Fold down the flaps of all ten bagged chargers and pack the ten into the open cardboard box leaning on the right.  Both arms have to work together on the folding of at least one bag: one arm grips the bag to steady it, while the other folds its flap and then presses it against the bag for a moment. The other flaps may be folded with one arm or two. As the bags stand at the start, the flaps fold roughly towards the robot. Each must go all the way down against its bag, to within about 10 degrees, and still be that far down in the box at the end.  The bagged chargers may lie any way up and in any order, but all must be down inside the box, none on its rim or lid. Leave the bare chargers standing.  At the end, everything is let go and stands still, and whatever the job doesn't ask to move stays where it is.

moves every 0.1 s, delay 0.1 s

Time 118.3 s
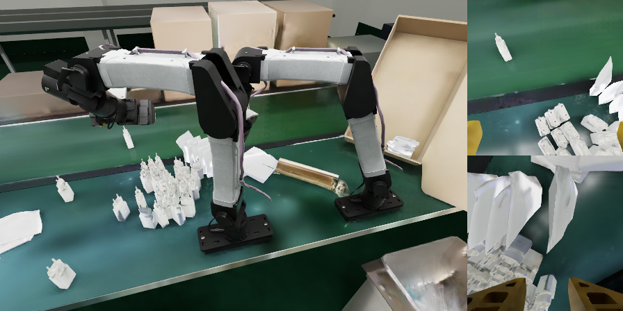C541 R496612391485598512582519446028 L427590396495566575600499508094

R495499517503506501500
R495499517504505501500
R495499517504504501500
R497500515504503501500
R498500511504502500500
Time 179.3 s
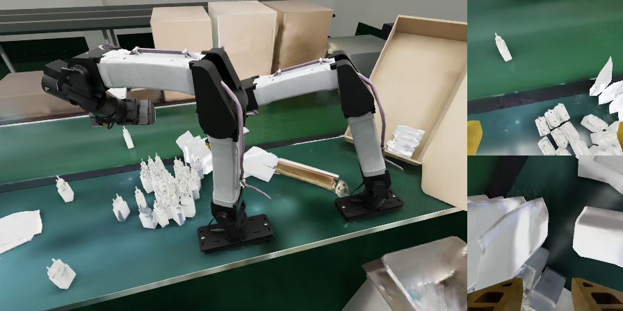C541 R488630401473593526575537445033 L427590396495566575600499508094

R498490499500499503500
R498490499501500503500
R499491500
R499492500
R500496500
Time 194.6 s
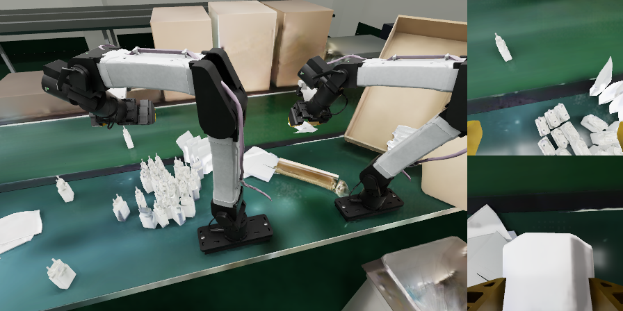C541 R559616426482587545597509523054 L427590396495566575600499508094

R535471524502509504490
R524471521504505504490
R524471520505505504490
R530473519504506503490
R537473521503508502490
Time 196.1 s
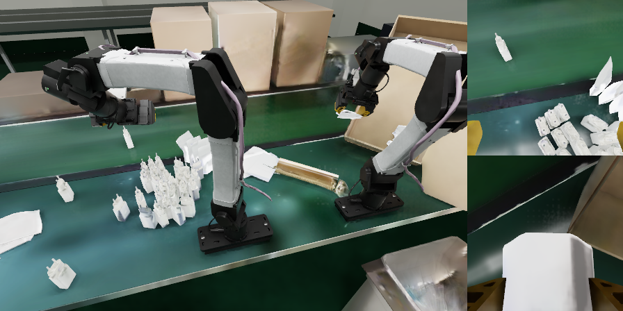C541 R602611435498595530597509478054 L427590396495566575600499508094

R538481513502505498490
R545481513501507498490
R535482513502505498490
R535483512502504497490
R540483511502506497490
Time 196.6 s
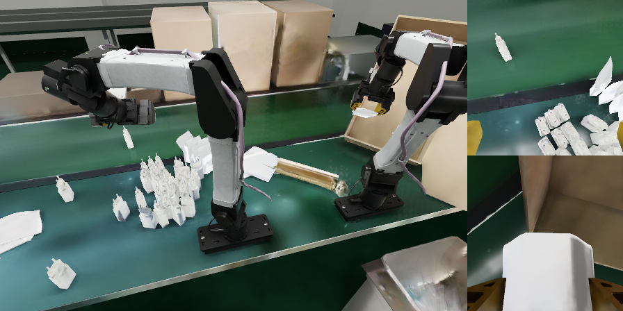C541 R615610436502597523594507465054 L427590396495566575600499508094

R543484511502506497490
R545486510501507496490
R547486509500507496490
R539486508501505495490
R540488508501505495490
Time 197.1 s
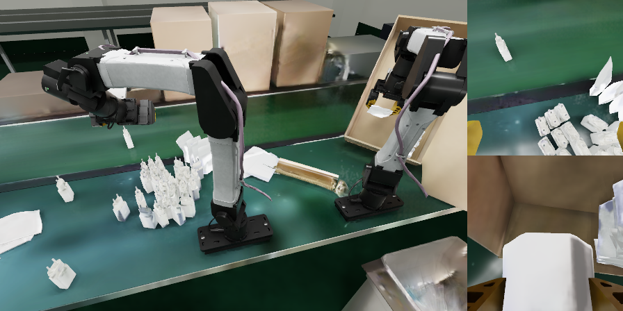C541 R630610437504598517588505453054 L427590396495566575600499508094

R543489506501505495490
R548491506500505494490
R547493504500504494490
R543494505501503494490
R541494504501502494490
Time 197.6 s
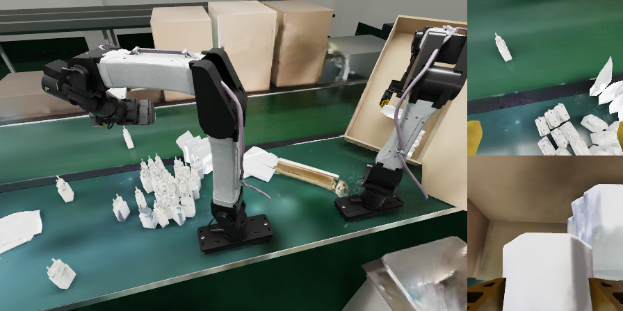C541 R643611438505599513583503444054 L427590396495566575600499508094

R537495504501501494490
R536497504501500494490
R533498504502499494490
R533498505503499493490
R530499506503498493490
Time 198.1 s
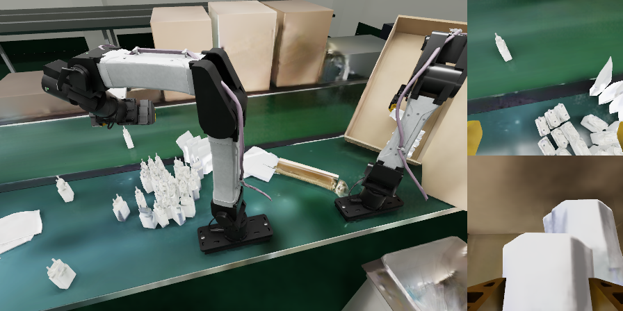C541 R651615437505599509580502440054 L427590396495566575600499508094

R528502505503498494490
R523499504502498495490
R519501502501498495490
R517503502501498496490
R518504502501498496490
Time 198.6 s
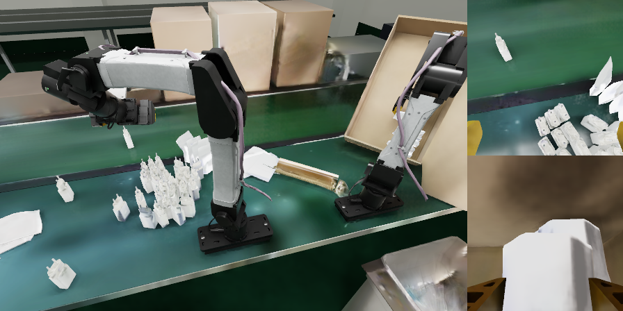C541 R656618439507599511580501441054 L427590396495566575600499508094

R515504499500499496490
R514504499500499497490
R513504499501499496490
R514506500501499496490
R513507499500498497490
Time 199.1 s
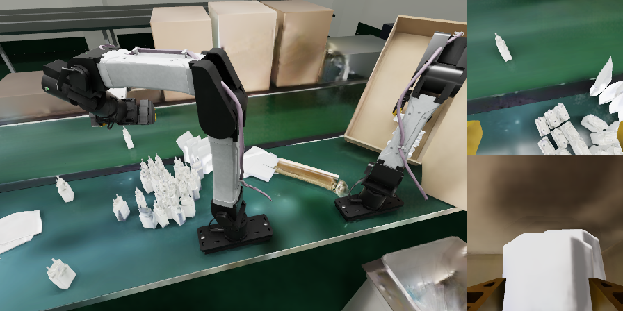C541 R658621439508599512580501440054 L427590396495566575600499508094

R513503499500498497490
R512500499500499497490
R512499499500499497490
R512498499501499496490
R512498499501499496490
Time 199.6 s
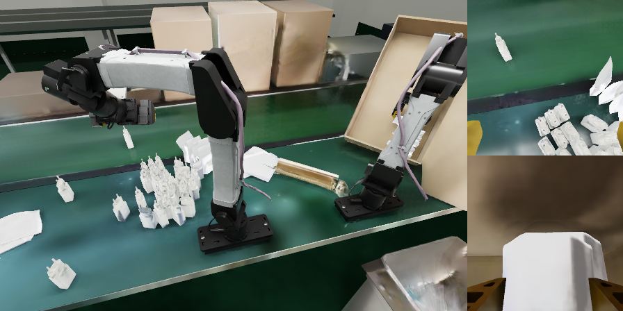C541 R658623439507599511581501441054 L427590396495566575600499508094

R512497499501499497490
R510497499500499497490
R507497501
R505497502
R504496503
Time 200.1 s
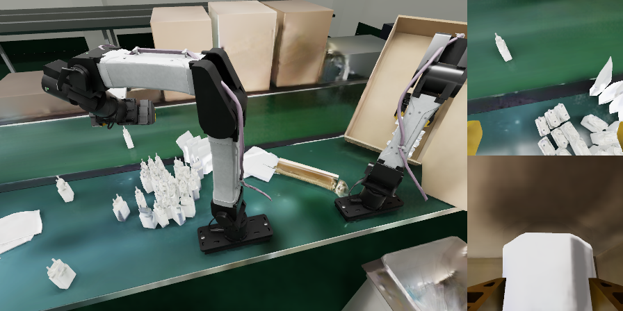C541 R660623438509599511581499441054 L427590396495566575600499508094

R503496503
R503496503
R502497503
R501498502
hold
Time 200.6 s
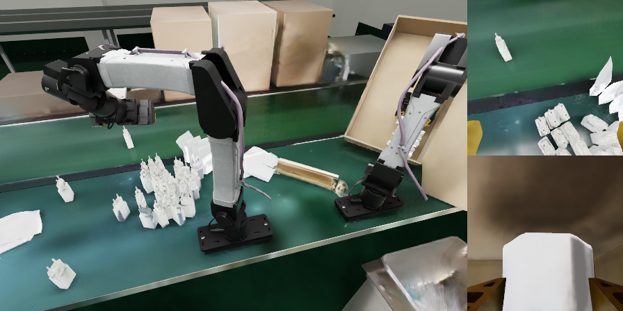C541 R661622439510599511581499442054 L427590396495566575600499508094

hold
hold
R500499500500500500514
R500498500500500500513
R492486496500500500511
R483475491
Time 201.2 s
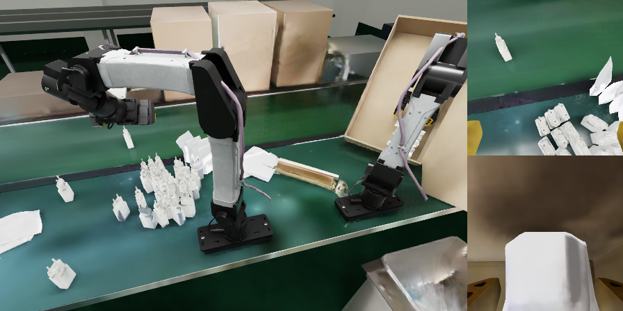C541 R661621439511599512581498442065 L427590396495566575600499508094

R471469491
R465465494503501498500
R459464498504501497500
R469474497503501498500
R467481497502502499500
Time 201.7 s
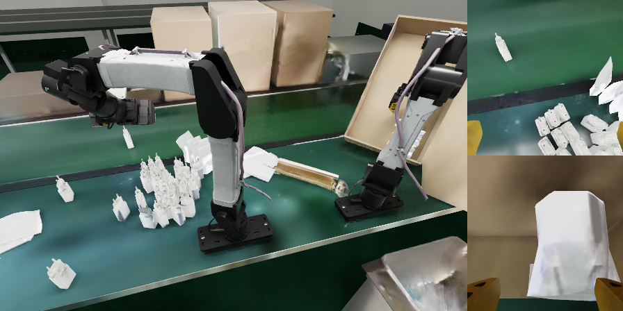C541 R651612437510599511582498443065 L427590396495566575600499508094

R463485497502503500500
R454484498502502501500
R462488495501503501500
R462493493501503503460
R459496493500504504460
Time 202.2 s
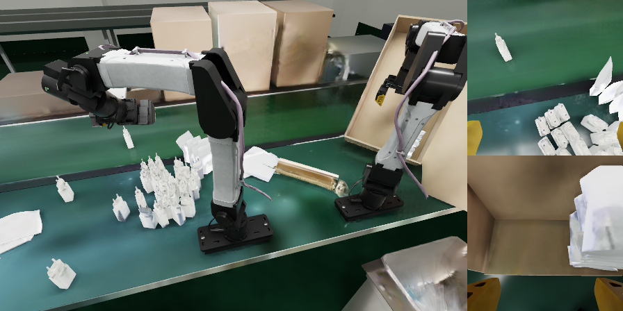C541 R637606438510599513582500443055 L427590396495566575600499508094

R451496492500503504460
R460498492500503504473
R460499491500504505487
R458501490499504506500
R450501491499503507500
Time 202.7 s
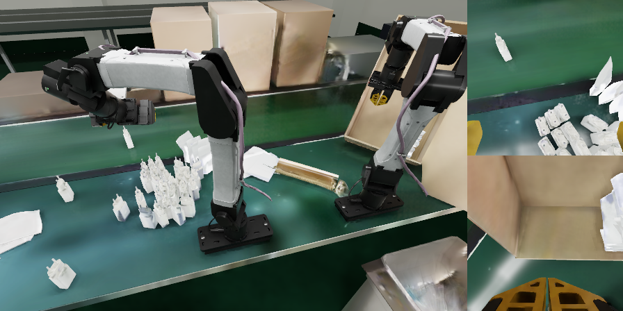C541 R623604440508599515582503443000 L427590396495566575600499508094

R460501490500504506500
R460501489500504506500
R457502489500504507500
R451502490500503507500
R461502490499504506500
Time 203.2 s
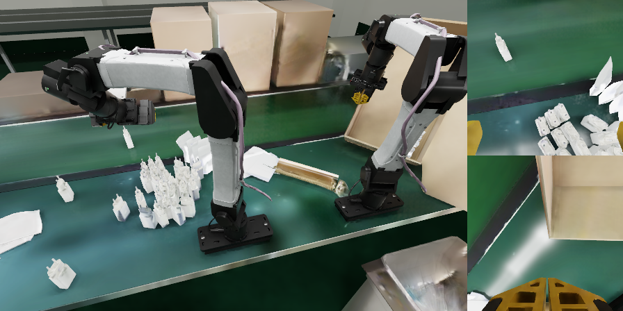C541 R607603440504598517582507443000 L427590396495566575600499508094

R461502490500504507500
R459502491500504507500
R453502490500503507500
R463502489500504506500
R463502489500504506500
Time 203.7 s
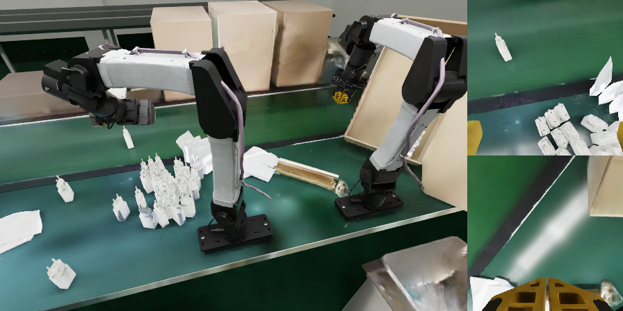C541 R590603440498598519581513443000 L427590396495566575600499508094

R461503489500504506500
R455503488499503506500
R466504488498504505500
R466505489498504505500
R462505491499504505500
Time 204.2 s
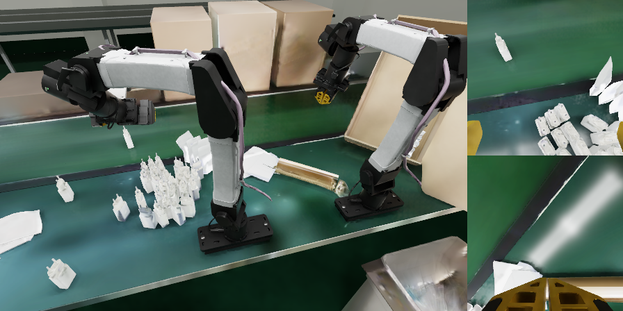C541 R575602439492597522580519443000 L427590396495566575600499508094

R456506490499503506500
R467506491498504504500
R467505491498504504500
R463504491499504504500
R457502491500503505500
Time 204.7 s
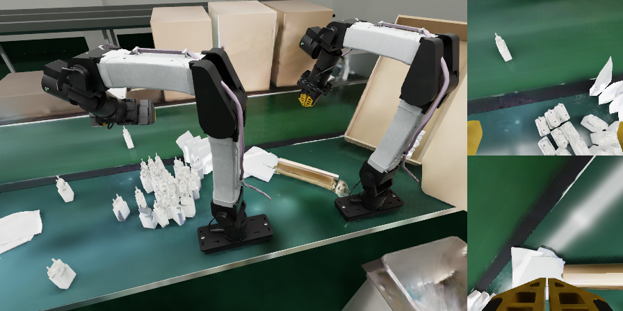C541 R560604437487596523578524442000 L427590396495566575600499508094

R468502493500503503500
R469502493500504503500
R465502492501504503500
R458502490501503504500
R469503491501503503500
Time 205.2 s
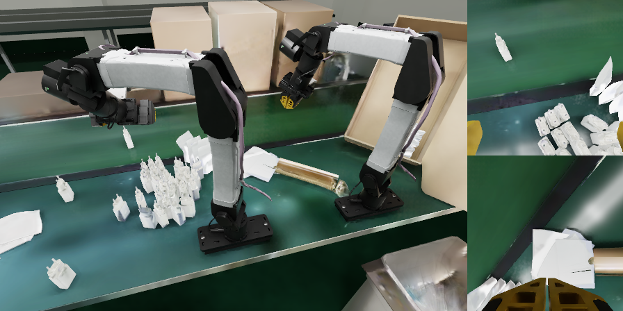C541 R544605434481595524576530442000 L427590396495566575600499508094

R470503491501504503500
R467503490501504503500
R460504488501503503500
R470504490500503502500
R470504489501503502500
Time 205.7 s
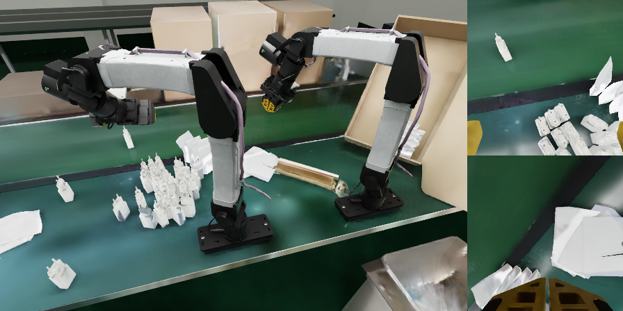C541 R528606431476594526574535443000 L427590396495566575600499508094

R467503489502504503500
R461504487502503503500
R461506486501503503500
R461506486501503503500
R469504488501503502500
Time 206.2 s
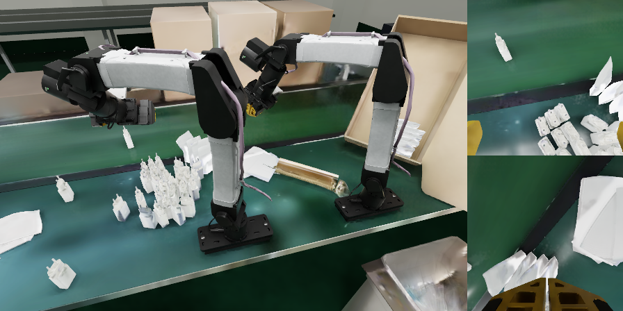C541 R513607427471592528572540443000 L427590396495566575600499508094

R469504487501503502500
R466504487502503503500
R464505485502503503500
R466507484501503501500
R469506486
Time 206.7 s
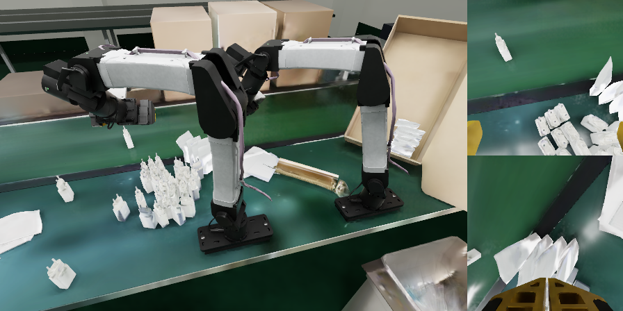C541 R498609422467590530569544443000 L427590396495566575600499508094

R472505487
R476506487
R478506488501502499500
R480506489
R483506489
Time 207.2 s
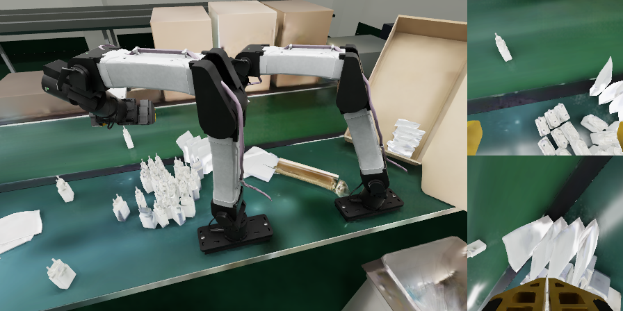C541 R485610418466589531568546442000 L427590396495566575600499508094

R484506489
R485506489
R486506489
R488506490
R490506491
